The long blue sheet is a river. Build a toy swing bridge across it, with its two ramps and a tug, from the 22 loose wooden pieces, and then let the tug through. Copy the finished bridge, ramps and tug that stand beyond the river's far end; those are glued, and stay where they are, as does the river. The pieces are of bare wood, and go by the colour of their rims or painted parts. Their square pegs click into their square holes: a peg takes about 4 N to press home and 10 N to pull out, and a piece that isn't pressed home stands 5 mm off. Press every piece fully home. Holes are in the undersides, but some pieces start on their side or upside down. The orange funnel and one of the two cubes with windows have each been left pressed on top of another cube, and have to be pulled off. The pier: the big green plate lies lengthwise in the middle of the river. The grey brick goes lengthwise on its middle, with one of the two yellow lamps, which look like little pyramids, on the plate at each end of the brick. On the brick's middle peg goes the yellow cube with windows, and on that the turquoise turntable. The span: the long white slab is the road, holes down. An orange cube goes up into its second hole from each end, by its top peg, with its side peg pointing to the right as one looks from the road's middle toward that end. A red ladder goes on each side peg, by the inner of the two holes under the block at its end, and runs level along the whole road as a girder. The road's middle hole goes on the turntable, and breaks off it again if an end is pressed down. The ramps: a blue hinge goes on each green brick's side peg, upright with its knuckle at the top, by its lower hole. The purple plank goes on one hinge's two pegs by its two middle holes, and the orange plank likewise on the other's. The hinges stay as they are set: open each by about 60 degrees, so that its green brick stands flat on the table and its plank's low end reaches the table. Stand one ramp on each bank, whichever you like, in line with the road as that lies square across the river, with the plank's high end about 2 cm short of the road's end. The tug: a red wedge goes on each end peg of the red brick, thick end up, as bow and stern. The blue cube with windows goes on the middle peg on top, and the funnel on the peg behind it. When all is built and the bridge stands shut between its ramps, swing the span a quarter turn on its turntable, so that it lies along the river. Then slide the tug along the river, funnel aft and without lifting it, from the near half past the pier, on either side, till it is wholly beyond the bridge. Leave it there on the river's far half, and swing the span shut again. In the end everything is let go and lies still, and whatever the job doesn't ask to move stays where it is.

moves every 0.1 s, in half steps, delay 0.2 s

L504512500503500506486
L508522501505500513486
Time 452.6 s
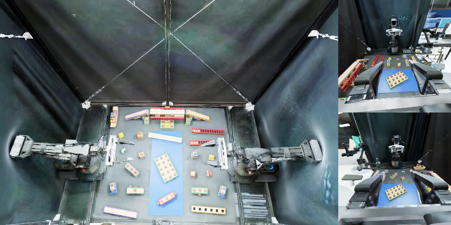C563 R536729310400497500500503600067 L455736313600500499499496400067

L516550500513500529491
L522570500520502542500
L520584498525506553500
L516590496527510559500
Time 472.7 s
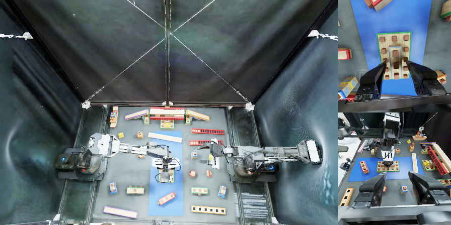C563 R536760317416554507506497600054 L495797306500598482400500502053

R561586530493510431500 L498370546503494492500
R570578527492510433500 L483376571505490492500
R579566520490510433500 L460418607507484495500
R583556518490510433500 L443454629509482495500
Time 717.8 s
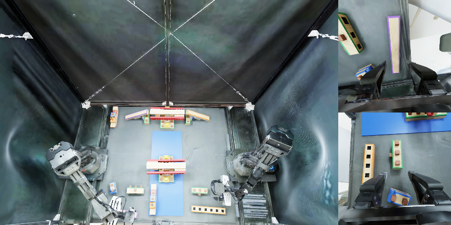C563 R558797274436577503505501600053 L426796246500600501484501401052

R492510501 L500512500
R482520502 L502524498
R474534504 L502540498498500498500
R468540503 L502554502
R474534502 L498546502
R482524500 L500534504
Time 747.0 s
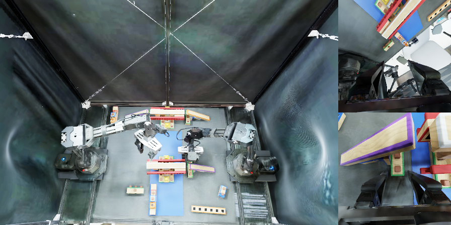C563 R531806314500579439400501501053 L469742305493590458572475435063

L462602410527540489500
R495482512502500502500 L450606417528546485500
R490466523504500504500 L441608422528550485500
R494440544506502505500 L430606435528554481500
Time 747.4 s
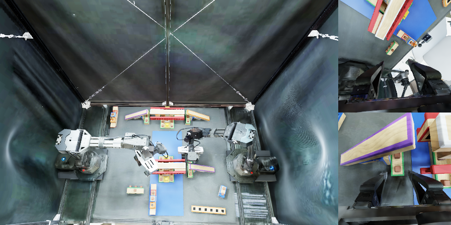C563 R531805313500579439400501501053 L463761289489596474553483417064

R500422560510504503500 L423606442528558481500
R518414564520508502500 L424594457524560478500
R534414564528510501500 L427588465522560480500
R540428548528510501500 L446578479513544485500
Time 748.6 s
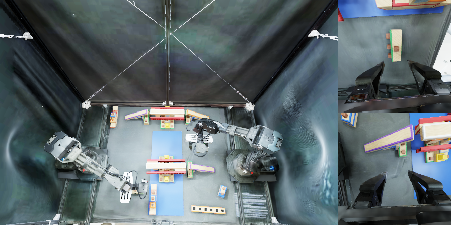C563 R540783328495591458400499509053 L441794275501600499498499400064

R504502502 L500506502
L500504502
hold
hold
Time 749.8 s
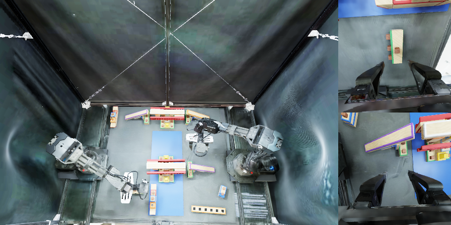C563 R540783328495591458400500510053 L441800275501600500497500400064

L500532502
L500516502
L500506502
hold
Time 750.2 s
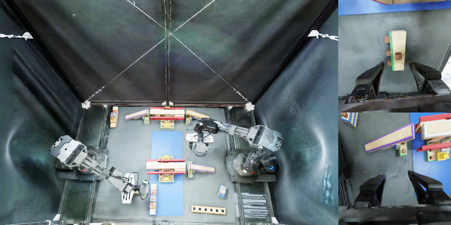C563 R540783328495591458400500510053 L441805275501600500497500400064

hold
hold
L500500500500500500460
L500500500500500500460
L500500500500500500460
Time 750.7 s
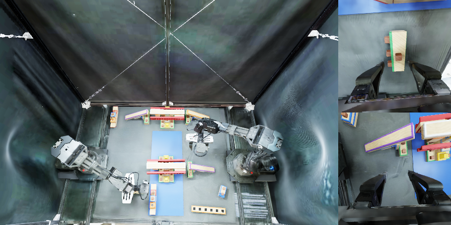C563 R540783328495591458400500510053 L441805275501600500497500400052

L500500500500500500460
L500500502500500500460
L500500500500500502460
hold
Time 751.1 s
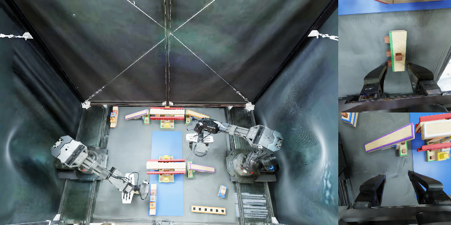C563 R540783328495591458400500510053 L441805275501600500497500400043

hold
hold
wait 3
L510476497498500496490
L515454495499500494490
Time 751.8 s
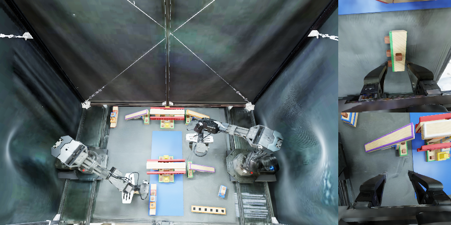C563 R540783328495591458400500510053 L440805276500600501497501400043

L512428517508500497490
L506416543522500502490
R486498503500508500500 L502428585541498508490
R469492507500514500500 L501444613555498511490
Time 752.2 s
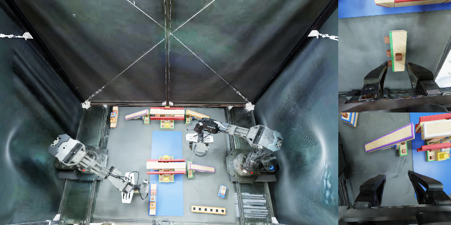C563 R540784328495591458401500511053 L441796281497599510496510401043

R430482517498532502500 L502448627565494512490
R393470524496546504500 L502446629569492511490
R367462527491558505500 L504434623571490509490
R355458526489562507500 L507424617572488507490
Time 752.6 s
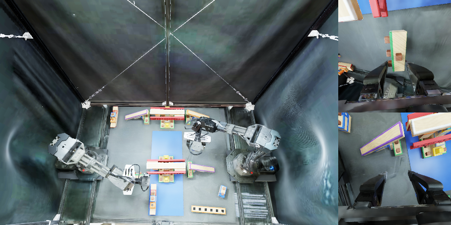C563 R532782331489590458404502529053 L440789299488590541495541409043

R351452524485562507500 L508414605572486503490
R349448520483562508500 L509404597572486499490
R352446514477562508500 L511408579569486496490
R354444512475560508500 L510414565565486494490
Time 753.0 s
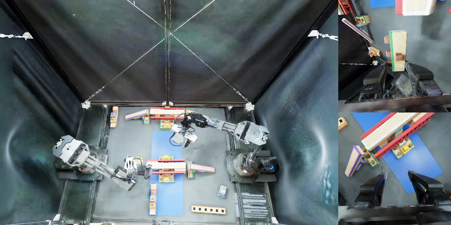C563 R508777336472586457424507564053 L440776317480564574497575434043

R358438511471558509500 L510456545551490493490
R361436509469556509500 L509494529537494491490
R373434502467552509500 L507516515521498494490
R382436497467546509500 L501520508511498495490
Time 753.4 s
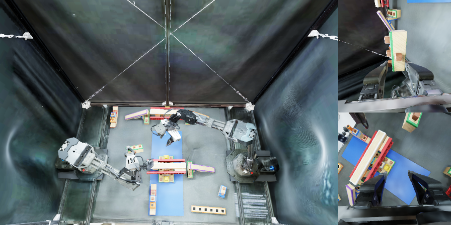C563 R485770338455578457454521586053 L441768326476539589501591460043

R399454488475534510500 L499512506506500497490
R413472482483522510500 L500504504
R440484480493510509500 L498498504
R458486482499504508500 L497496506
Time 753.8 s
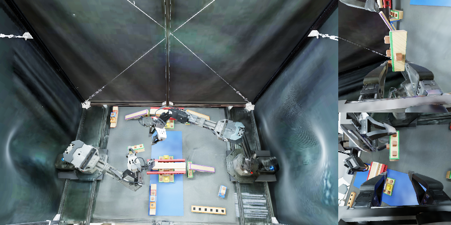C563 R468767338444570456476537590053 L442771326475537590502593463043

R475480490503500508500 L498496504
R482472494503500508500 L500496504
R488470501503500508500 L500496502
R488466499503500508500
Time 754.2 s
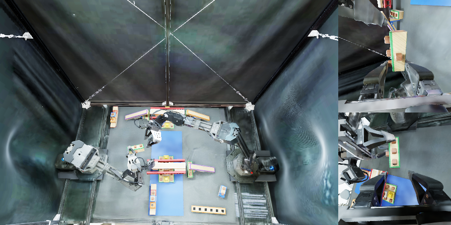C563 R464769335443569455477539589053 L442771327475536590502593464043

R488468499503500508500
R488468499503500508500
R492474499503500508500
R496478498501500506500
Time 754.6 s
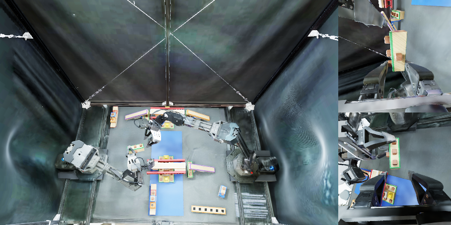C563 R464768336442569456477538590053 L442771327476535590503593464043

R498482500
R500486498
R500490498
hold
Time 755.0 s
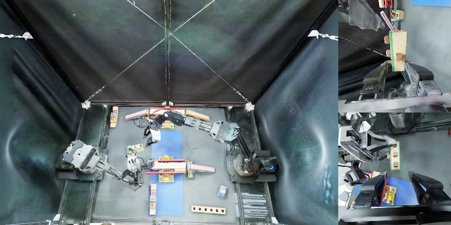C563 R463766335441568456476537590053 L442770327476535590503593464043

hold
hold
hold
hold
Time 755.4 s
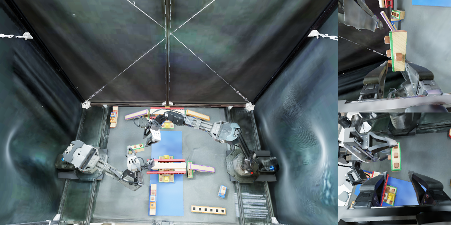C563 R463765335440567456476537590053 L442770327476535590503593464043

R495512493
R487518489
R476532478
R468546473
R472546479
R479538486
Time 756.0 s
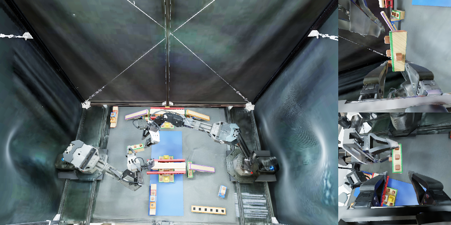C563 R460768332440567457475536590053 L442770327476535590503593464043

R488524497
R494516501
R494514503
R496514502
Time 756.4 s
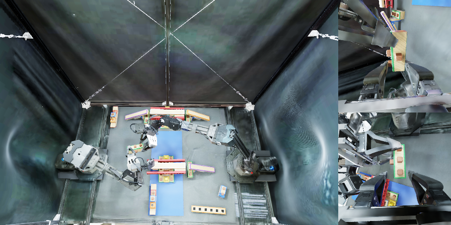C563 R458770330440567456475536590053 L442770327476535590503593464043

R496514504
R498514502
R498510504
R498504502
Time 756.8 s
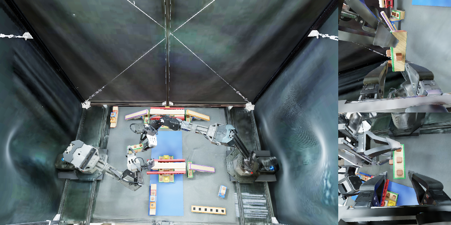C563 R457771330440567456475536590053 L442770327476535590503593464043

R500506502
R502504500
hold
hold
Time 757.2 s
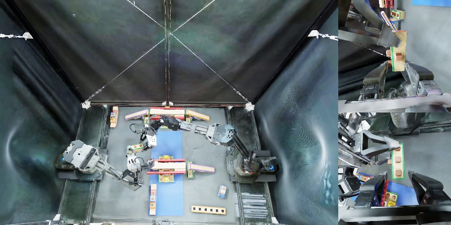C563 R457772330441567456476537590053 L442770327476535590503593464043

R500500500502500500460
R500502500502500498460
R500500500502500500460
R500498500500500500471
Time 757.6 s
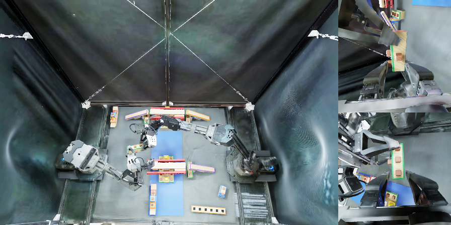C563 R457772330441568457476537590031 L442770327476535590503593464043

R500500500500500500471
R500500500500500500471
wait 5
L500500500500500500515
L500502500500500500515
L500500500500500500513
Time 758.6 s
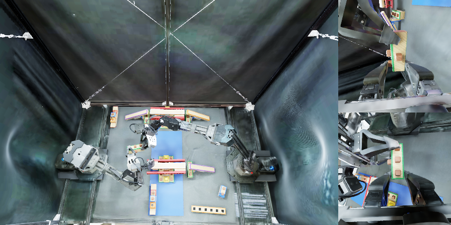C563 R457772330441568457476536590031 L442770327476535590503593464049

hold
hold
hold
hold
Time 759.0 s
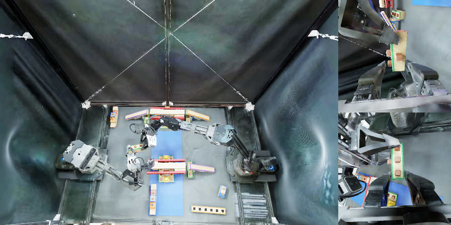C563 R457772330441568457476536590031 L442770327476535590503593464056

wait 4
L507492487498500498500
L513482471497500494500
L509472443486502495500
L502466420476502496500
R498510504504504496490 L481470426464504497500
R497520510507508493490 L463478444454504496500
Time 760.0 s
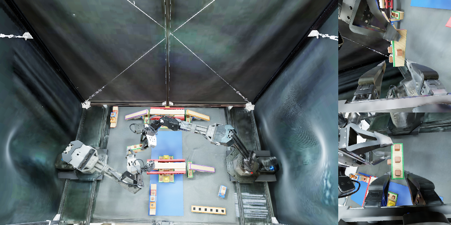C563 R457772330441568457476536590031 L442767320476541588505591459056

R490548525519520488490 L459490462456504496500
R480568538528530483490 L462498474464504499500
R469576549539538488490 L471506483478504502500
R463574555545542492490 L479508488485504505500
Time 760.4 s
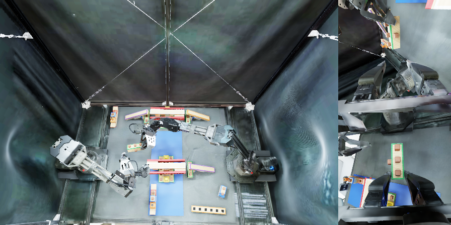C563 R456779334442575470490531595031 L436763312480562576507578438056

R455564552546538504490 L489508493492504503500
R450556543543530510490 L497506494
R463556529531516511490 L500504496
R479560514520504506490 L500504496
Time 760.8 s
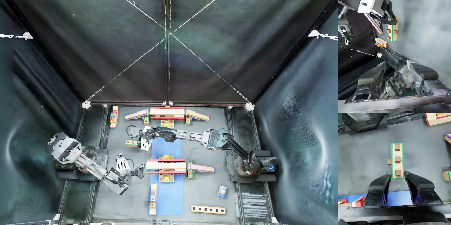C563 R449791343440580504516508598031 L433764311480566572506574433056

R491546509510500503490 L500502498
R501540508
R503522506
R506516505
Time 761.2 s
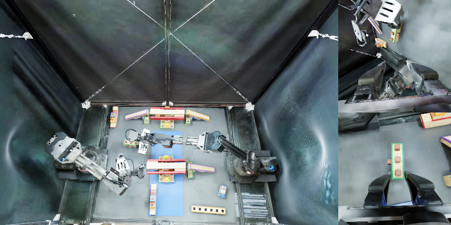C563 R446799343437577510518501598031 L433764311480566572505574433056

R506512505
R506510505
R506508505
R506508503
R504508502
R504504502
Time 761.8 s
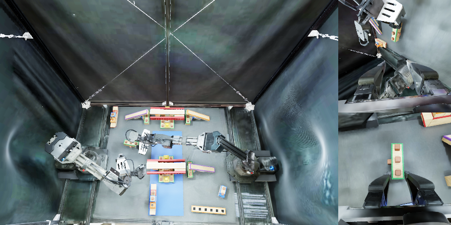C563 R446800344437577511517500598031 L433764310481567572505574433056

hold
hold
hold
hold
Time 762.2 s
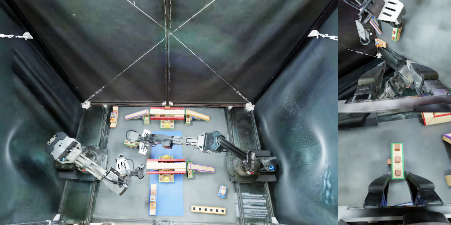C563 R446801344438577511517500598031 L433764310481567572504574433056

R500508502498498502490
R502516504
R503522506
R503524508
R501512508
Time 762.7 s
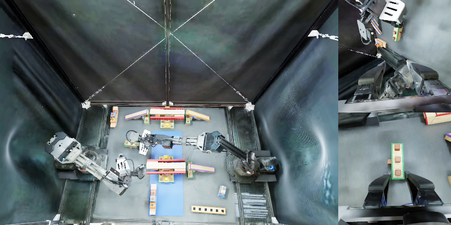C563 R446803343437577510517501599031 L433764310481567572504574433056

R501506506
R501502506
R499500506
R501502506
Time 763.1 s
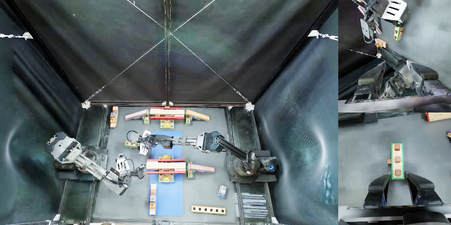C563 R446804343437577510517501599031 L433764311481567572504574433056

R501502506
R501502506
R502502504
R500500504
R500500504
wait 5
R502500502500500498524
R500500502500500500524
R500500502500500500520
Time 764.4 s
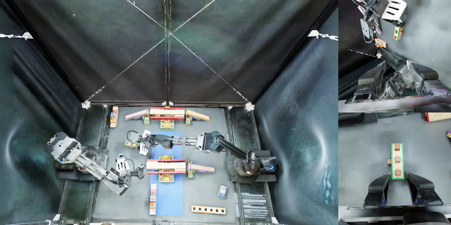C563 R447804344437577509517501599033 L433764310480566572504574433056

R496492500
R495492489
R495492491
R495490491
